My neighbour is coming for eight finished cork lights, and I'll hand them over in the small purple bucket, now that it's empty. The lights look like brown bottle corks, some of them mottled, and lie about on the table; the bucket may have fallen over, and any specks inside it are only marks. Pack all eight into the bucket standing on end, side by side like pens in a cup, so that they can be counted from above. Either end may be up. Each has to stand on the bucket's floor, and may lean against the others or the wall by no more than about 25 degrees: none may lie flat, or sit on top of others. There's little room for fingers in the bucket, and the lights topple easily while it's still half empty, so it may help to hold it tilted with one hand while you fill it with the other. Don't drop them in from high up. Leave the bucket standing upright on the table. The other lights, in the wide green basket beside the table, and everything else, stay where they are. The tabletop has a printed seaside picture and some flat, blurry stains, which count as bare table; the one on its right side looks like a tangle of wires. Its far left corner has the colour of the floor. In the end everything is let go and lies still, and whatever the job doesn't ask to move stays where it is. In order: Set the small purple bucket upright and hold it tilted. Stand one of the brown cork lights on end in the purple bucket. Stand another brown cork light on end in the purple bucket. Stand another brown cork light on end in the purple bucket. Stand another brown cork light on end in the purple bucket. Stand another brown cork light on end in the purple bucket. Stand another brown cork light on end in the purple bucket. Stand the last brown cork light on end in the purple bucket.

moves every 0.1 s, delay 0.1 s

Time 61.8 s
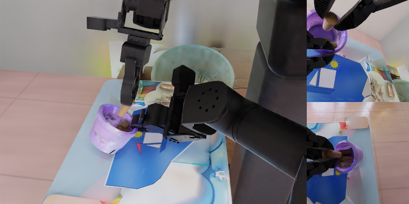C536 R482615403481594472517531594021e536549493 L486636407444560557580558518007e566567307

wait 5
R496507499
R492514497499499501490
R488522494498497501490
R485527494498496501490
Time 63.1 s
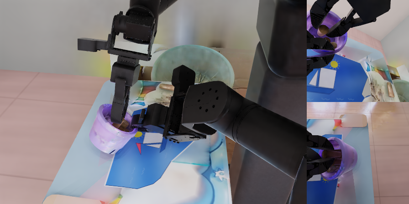C536 R475627401481593468512534593021e533550488 L486636407444560557580558518007e566567307

R494512498
R495511498
R497507499500500500514
R499503499500500500507
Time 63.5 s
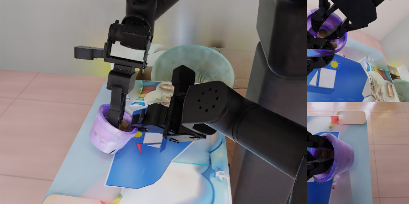C536 R473632400482593468512534593021e531550485 L486636407444560557580558518007e566567307

hold
R500502501
R500502501
R500502501
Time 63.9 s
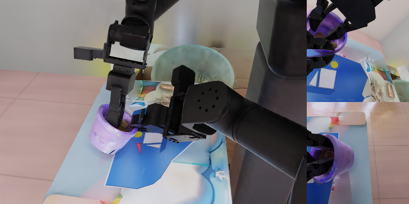C536 R473632400482593467512535593026e531550485 L485636407443560557579558518007e566567307

R500502501
R500502501
R500502501
R500502501
R500502501
R500502501
R500502501
R500502501
R500502501
R505493502
R509484503
R514473505500500501500
R515467507500500502500
R517474530505504510506
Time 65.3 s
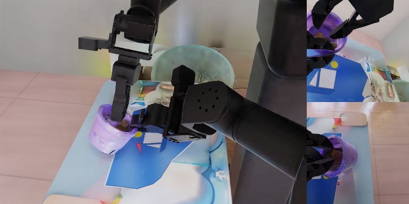C536 R476625403481593470512533594026e535549490 L485636407443560557579558518007e566567307

R517482551510507517506
R528493557512508518510
R531497555512508519508
R539507554512508517509
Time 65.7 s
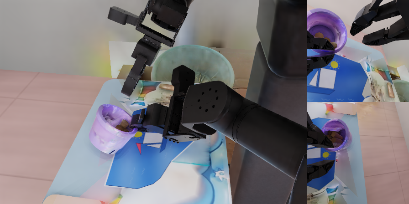C536 R480619422457589485515523596032e548547503 L485636407443560557579558518007e566567307

R541512554512508517506
R546519550512508516500
R548524549511508515500
R550531547511508514500
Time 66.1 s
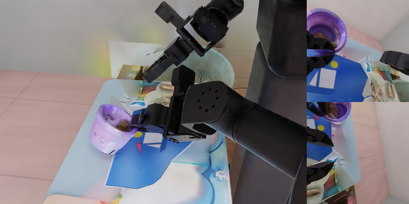C536 R493621445432573508523511597040e568545512 L485636407443560557579558518007e566567307

R550534547512508513500
R546533537510506511500
R540529531508505509500
R528522522506504507500
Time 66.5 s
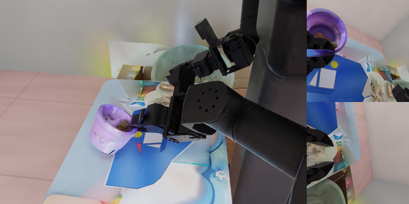C536 R513633465419552527533502594040e583550507 L485636407443560557579558518007e566567307

R519515515504503504500e517511484
R508507507502501502500e512505492
R503503503
hold
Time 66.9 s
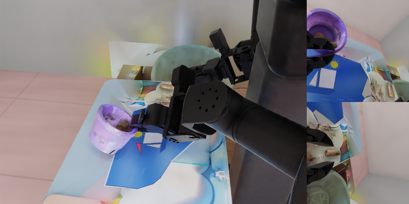C536 R520638471417546532535499594040e588554502 L485636407443560557579558518007e566567307

hold
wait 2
R495505500
R491511502
R488514504
